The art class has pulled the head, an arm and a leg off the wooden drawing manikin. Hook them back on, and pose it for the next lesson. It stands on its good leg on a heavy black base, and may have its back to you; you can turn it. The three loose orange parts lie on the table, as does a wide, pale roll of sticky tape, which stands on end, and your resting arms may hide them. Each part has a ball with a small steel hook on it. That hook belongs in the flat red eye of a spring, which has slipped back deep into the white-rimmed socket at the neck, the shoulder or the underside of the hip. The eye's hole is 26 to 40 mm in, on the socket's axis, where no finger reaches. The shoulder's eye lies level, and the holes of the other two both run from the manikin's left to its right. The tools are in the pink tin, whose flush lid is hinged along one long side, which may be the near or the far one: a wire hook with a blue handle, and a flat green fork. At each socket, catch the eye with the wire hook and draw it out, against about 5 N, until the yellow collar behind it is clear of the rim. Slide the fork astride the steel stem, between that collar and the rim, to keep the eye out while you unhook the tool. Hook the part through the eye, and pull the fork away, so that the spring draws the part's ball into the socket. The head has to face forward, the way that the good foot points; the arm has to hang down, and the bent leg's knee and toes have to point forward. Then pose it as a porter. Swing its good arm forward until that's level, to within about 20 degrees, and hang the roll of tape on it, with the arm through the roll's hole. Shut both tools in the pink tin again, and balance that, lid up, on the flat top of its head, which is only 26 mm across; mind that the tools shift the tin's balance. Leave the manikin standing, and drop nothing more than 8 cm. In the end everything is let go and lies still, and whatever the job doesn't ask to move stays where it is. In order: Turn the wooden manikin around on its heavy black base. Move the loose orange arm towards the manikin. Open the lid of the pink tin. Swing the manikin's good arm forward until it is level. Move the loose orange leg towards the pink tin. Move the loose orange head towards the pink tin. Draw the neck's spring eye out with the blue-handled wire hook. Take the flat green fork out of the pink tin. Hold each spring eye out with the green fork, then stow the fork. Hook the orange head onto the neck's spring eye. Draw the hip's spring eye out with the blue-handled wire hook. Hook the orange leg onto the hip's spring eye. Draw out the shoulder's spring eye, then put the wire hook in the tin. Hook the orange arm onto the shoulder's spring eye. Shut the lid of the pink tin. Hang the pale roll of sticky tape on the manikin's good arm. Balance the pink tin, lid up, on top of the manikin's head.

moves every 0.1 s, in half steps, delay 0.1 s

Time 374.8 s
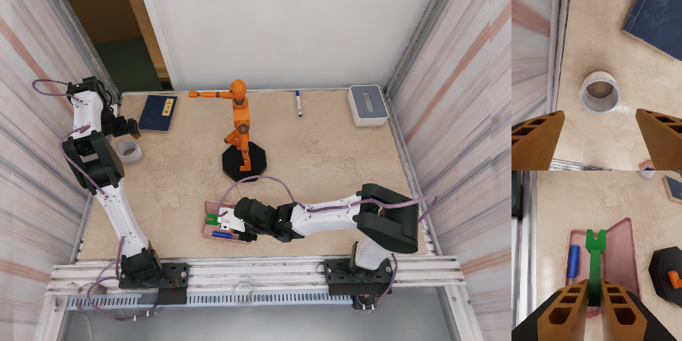C560 R478721327440574530514473595013 L381712397497600505593501536093

hold
hold
R494506497493498507490 L500524504
R488510495487496513490 L497546508
R489510493487496513490 L497546508
R490516497485496513490 L498554502496502500500
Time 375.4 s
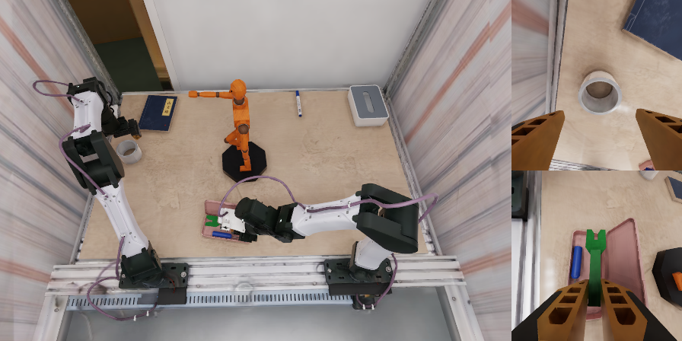C560 R478721325438574528514476596013 L381714397498600505593500536093

R494524497485498513490 L500558502
R498532500485498509490 L500562500494502499500
R500534500487498507490 L500562500
R496520502491498507490 L498546504
R496516502495500506490 L498542502496502500500
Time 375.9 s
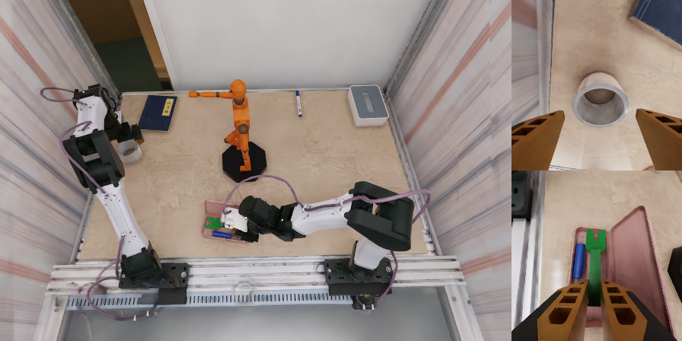C560 R478726325435573521514484598013 L381721397499600502593500536093

R496516502 L498538502
R496518502 L500542500
R500522502 L500532502
R502522502498500500490 L498526500
R504524500 L500522500
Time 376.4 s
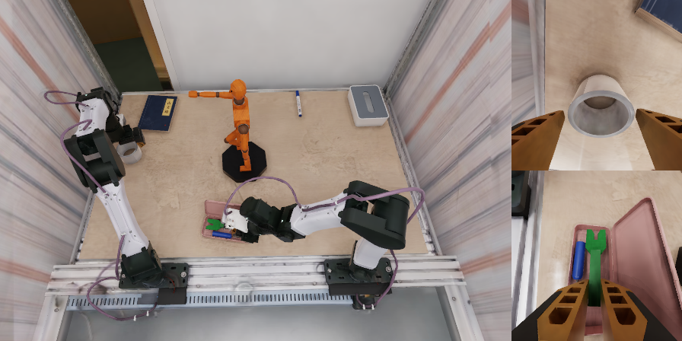C560 R478728325434573521514485598013 L381724397499600501593500536093

R504520500498500498490 L500522500
R502516502 L500522498
R500510502 L500522498
R500508502 L500518498
R500508502 L498510502
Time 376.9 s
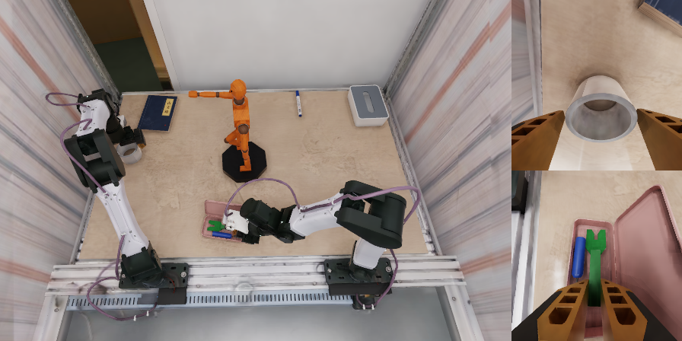C560 R479730325435573520514485598013 L381726397499600501593500536093

R500508502 L498506502
R500506502 L500504500
R500504502 L500504498
hold
hold
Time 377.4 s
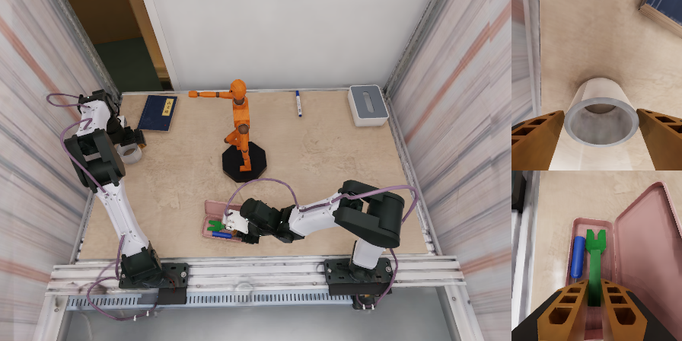C560 R478731325435573520515486598013 L381727397499600501593500536093

hold
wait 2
R502500500500500500514
R500500500500500500509
R500500500500500500507
hold
